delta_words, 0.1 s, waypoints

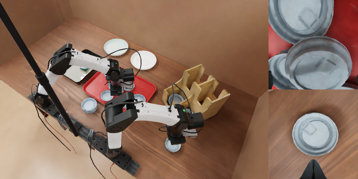R 187 869 326, 7 100 2, 15 1 -99, 0. L -109 919 674, -3 94 33, 1 33 -94, 95. Camera 965, 0 81 58, 100 0 0

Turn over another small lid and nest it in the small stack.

R right 0 ccw 1 L left 1 down 9 tipaway 0 open 1
